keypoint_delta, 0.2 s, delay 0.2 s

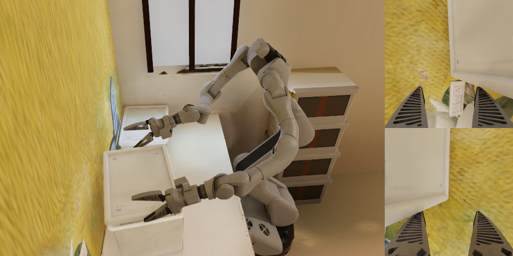R -311 1003 1372, -92 28 -28, -26 -96 -8, 118. L -202 1002 906, -96 28 -10, 28 96 2, 119. Camera 1377, 0 56 83, 100 0 0

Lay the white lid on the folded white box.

R506497490504504496502496493 L497500511499496506501505506
